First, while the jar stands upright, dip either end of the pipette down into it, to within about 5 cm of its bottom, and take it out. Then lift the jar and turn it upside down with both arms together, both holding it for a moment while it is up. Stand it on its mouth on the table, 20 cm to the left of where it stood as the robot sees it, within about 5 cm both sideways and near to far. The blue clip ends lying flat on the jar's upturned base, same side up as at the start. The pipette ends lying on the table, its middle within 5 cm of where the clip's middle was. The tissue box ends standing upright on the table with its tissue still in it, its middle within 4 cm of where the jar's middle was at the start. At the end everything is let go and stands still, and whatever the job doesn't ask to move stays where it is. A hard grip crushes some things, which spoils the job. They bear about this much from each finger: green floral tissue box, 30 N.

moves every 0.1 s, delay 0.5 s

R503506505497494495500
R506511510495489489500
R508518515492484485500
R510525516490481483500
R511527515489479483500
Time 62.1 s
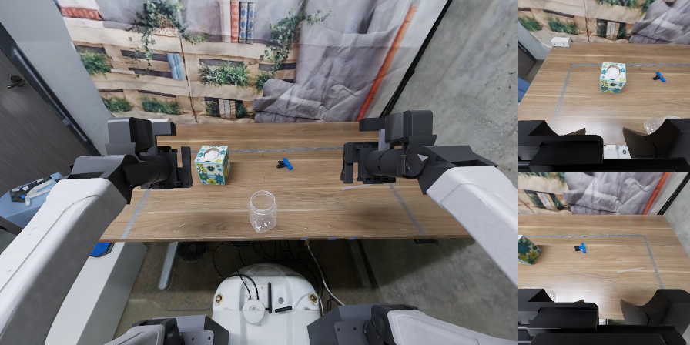C546 R568600341497569573600502503072 L442598339497566575600499505074

R511525515489478483500
R511523516490477484494
R511524517490476484494
R511525516490475485500
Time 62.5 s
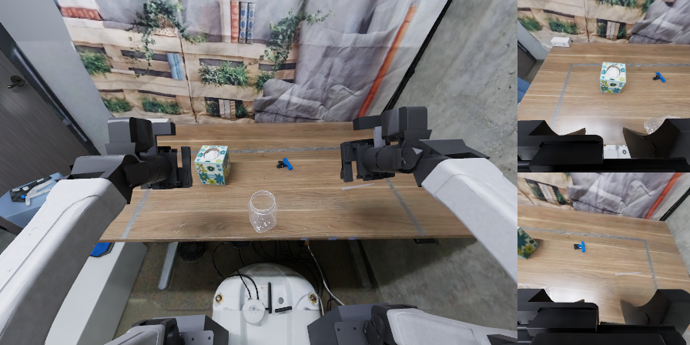C546 R569602345497572570599491514072 L442598339497566575600499505074

R511525516490475485500
R511525516491474486500
R511525517491474487500
R511526517491474488494
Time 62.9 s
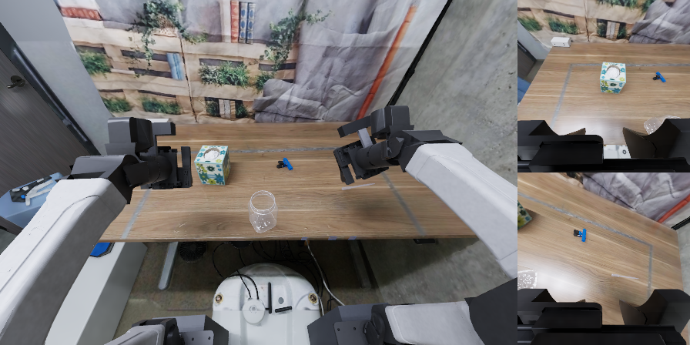C546 R573607350496578562591478535063 L442598339497566575600499505074

R510527517491473488494
R510527517491473489495
R511527517491473490500
R511527518491472491500
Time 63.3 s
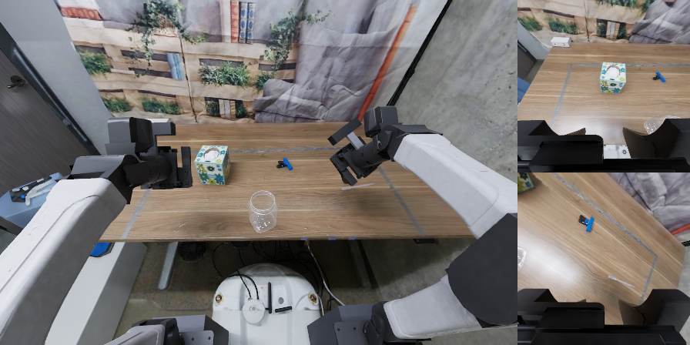C546 R576613355494584554576469557066 L442598339497566575600499505074

R511528517491472491500
R510529518492471492500
R510529518492471493500
R511530518492471494494
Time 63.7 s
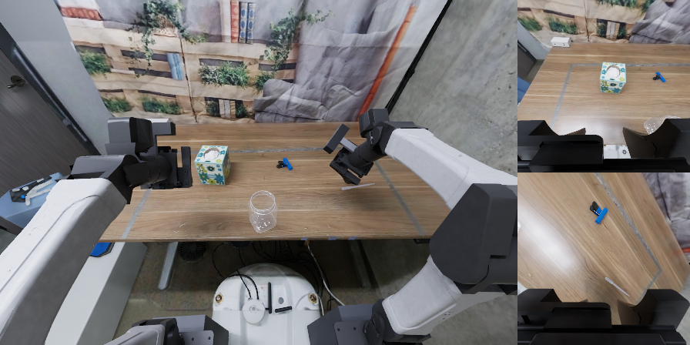C546 R579619361491589545556467576058 L442598339497566575600499505074

R511530518493471495494
R510530517494472497500
R508528515494474498500
R506525513495478499500
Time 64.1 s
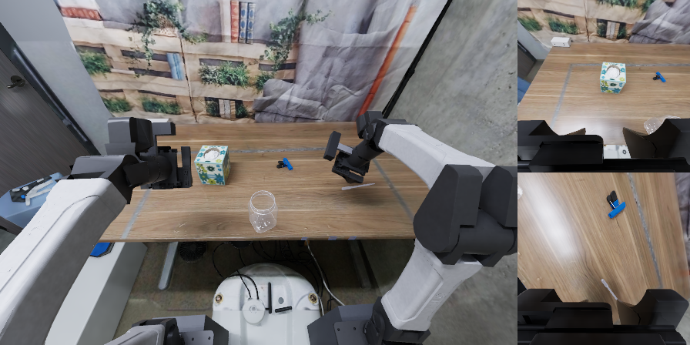C546 R583625367489593535532470590057 L442598339497566575600499505074

R503520508496484500500
R502519506496487500496
R502519504496489501500
R503520505496489501500
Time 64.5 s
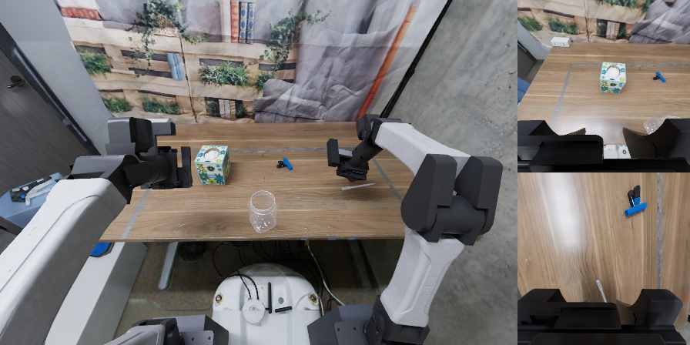C546 R587631372485595527507474596050 L442598339497566575600499505074

R504522503495490501500
R504522503495490501500
R504522503495490501500
R503520501495492502500
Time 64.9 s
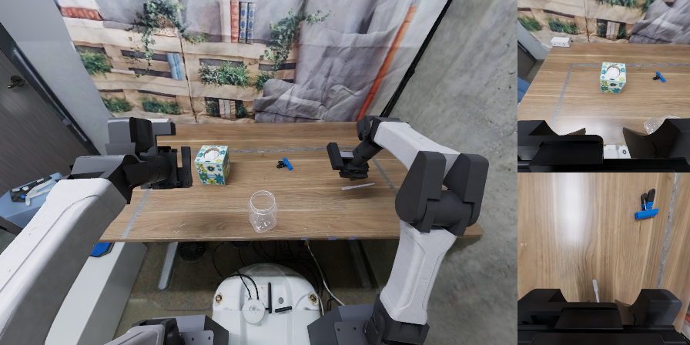C546 R588632376484596524492474596044 L442598339497566575600499505074

R502518500495494502500
R501517498496497502500
R500516498496498502500
R500517497496499502500
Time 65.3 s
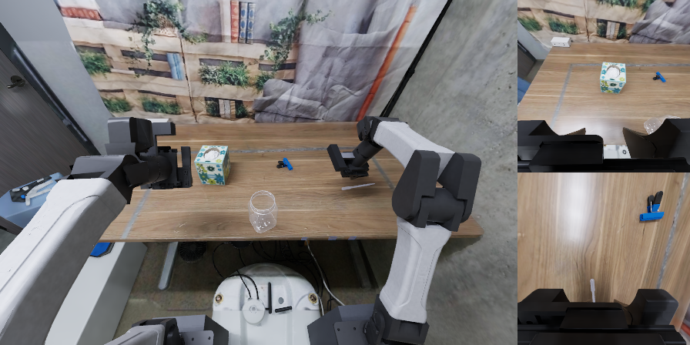C546 R589635378482596521484476596045 L442598339497566575600499505074

R500516497496499502500
R500515497496499502500
R500510498
R500504498
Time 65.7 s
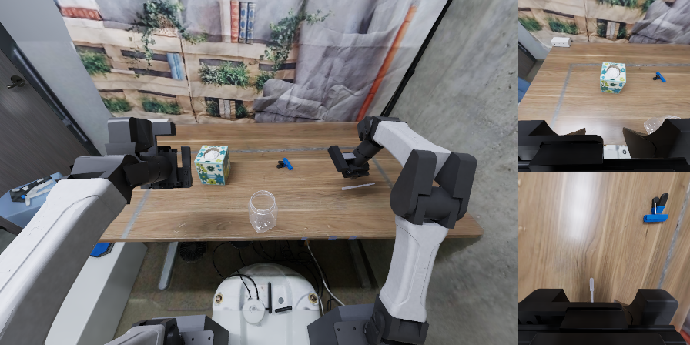C546 R589635378482596520480477595045 L442598339497566575600499505074

hold
hold
R500498500
hold
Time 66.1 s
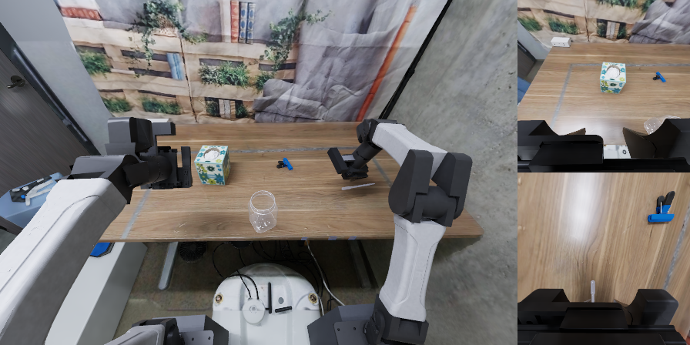C546 R589639378480597516480480596045 L442598339497566575600499505074

R500498501
R501498501
hold
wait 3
R501514497497501500496
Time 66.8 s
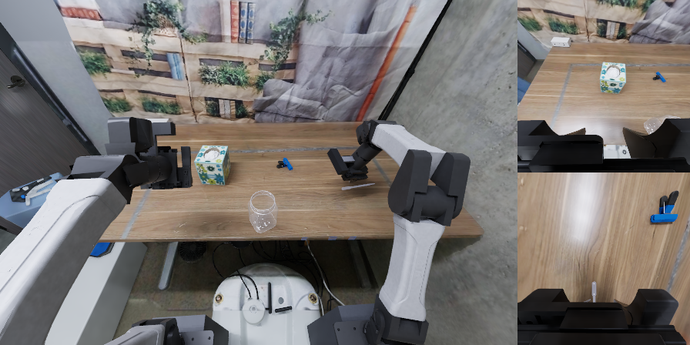C546 R589639378479597516480480596045 L442598339497566575600499505074

R503528494494503501500
R502535492492503501500
R502539490491503501500
R500535489491502501500
R499531489492502501500
R499530488492502501500
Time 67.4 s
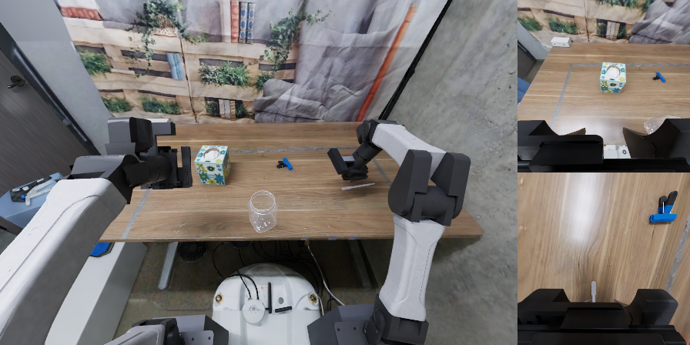C546 R589640378479597515480481596038 L442598339497566575600499505074

R499530488492502501500
R499525489493502501500
R500519490495502500500
R500514491496502500495
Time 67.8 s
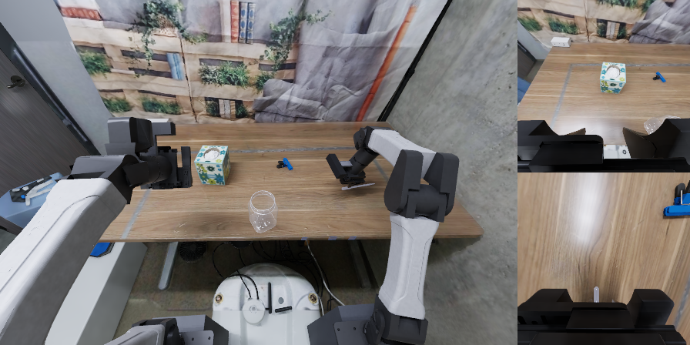C546 R590649377478597509480486597039 L442598339497566575600499505074

R500514491496502500495
R500514491496502500490
R499514491496502500490
R499514491495502500490
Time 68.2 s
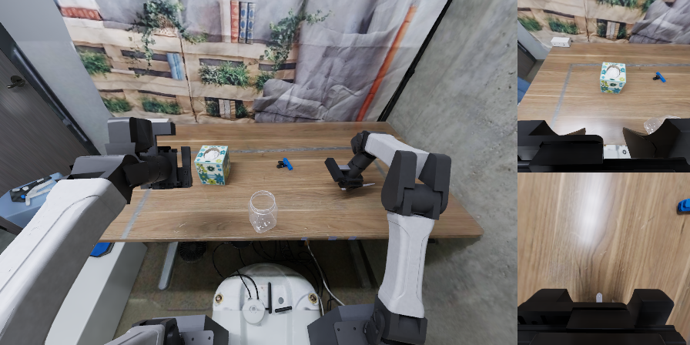C546 R590653376478597506480490598039 L442598339497566575600499505074

R498512496497500501490
R498512497498499500495
R498512497498499500492
R498512497498499500495
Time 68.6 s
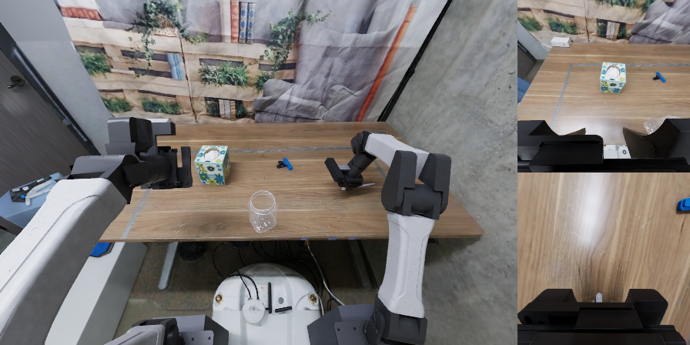C546 R590653374478597505483491598020 L442598339497566575600499505074

R498512496498499500495
R497511498498498500495
R498512498498498500495
R498511498498498500495
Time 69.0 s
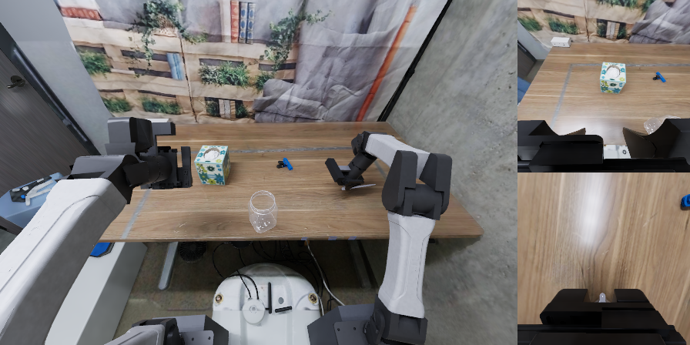C546 R590653374478597505484491598011 L442598339497566575600499505074

R498505499500498500505
R498499501501498500500
R498493502503498500500
R498487503504498499500
R499478505506498499500
R499468507509498499500
R499456509511498498500
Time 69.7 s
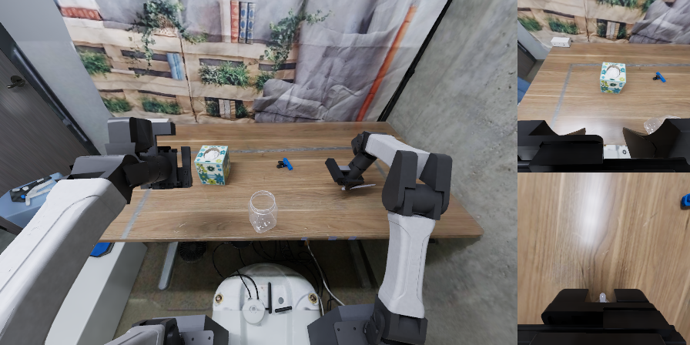C546 R590653374478597504484492598008 L442598339497566575600499505074

R500444510514498498500
R499447509513498498500
R499455507511498498500
R499468505508498499500
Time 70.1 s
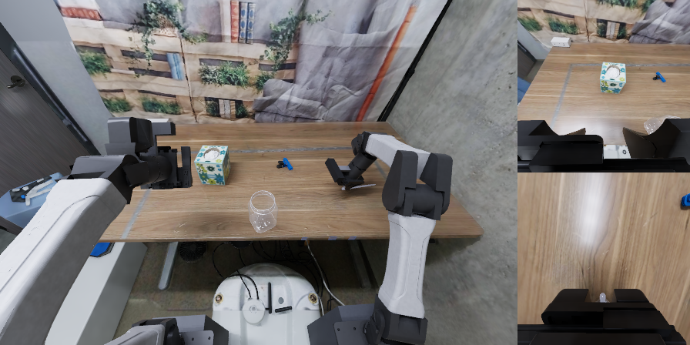C546 R590653374478597505484491598008 L442598339497566575600499505074

R498476503506499499500
R498477503505499499500
R498477503505499499500
R499477503505499499500
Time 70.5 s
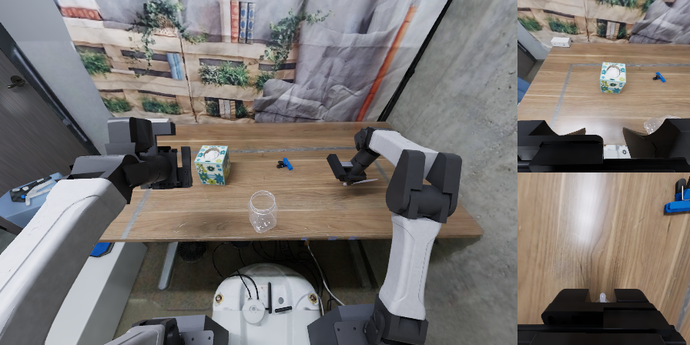C546 R590645376479597512484484597008 L442598339497566575600499505074

R499481503504499499500
R499489502
R499498501
hold
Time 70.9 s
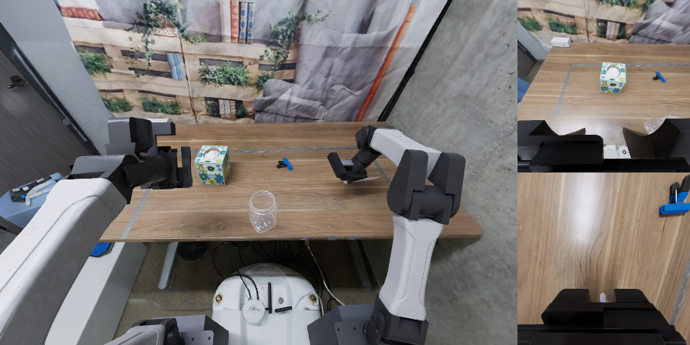C546 R590644376480597513484483597008 L442598339497566575600499505074

hold
hold
hold
hold
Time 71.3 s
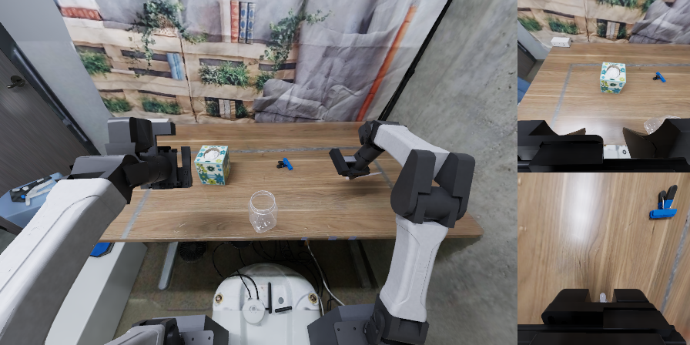C546 R591639376480597517483480596008 L442598339497566575600499505074

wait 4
R501502500
R500502500
R500502500
R500503499
R501503499
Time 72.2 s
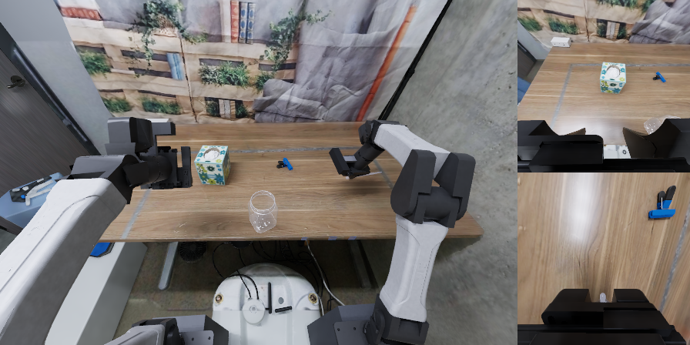C546 R591639377480596517483479596008 L442598339497566575600499505074

R487491493506504504500
R474479486512507507500
R461467475515510512500
R453454473518511516500
R451452473518511519500
R452460469515510522500
R452468468512508524500
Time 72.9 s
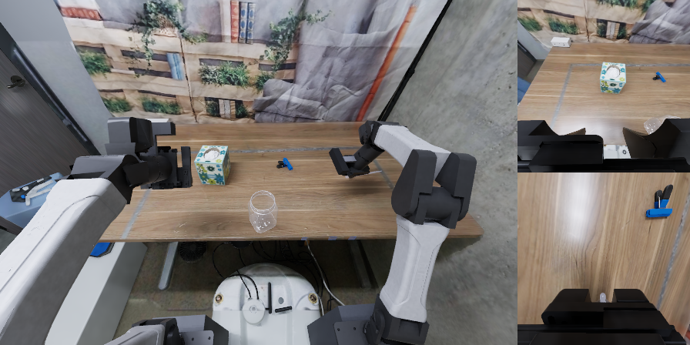C546 R590639377481595523485474595008 L442598339497566575600499505074

R452472467510507525500
R451472467509504527500
R451471467508503528500
R451471466507500528500
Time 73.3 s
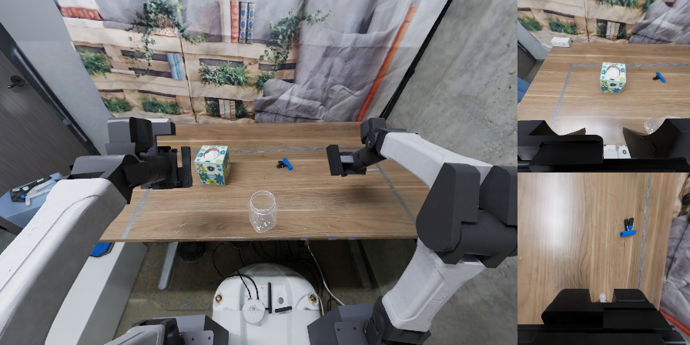C546 R576622372472583548497449586008 L442598339497566575600499505074

R451473466506498528500
R451476466504496529500
R453479466502494529500
R454483465499492529500
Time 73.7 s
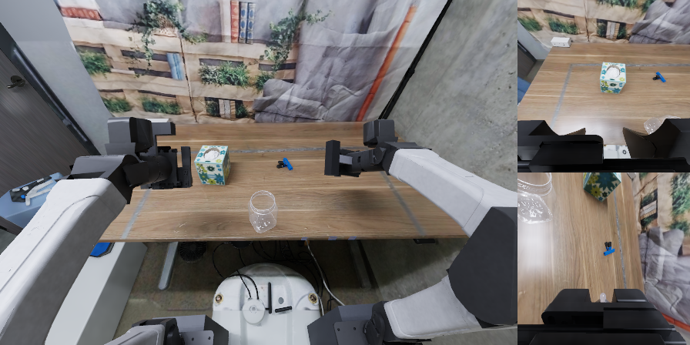C546 R563610365459565564513435575008 L442598339497566575600499505074

R454486465497490528500
R455489465495488528500
R456492466493486527500
R469501472491489520500
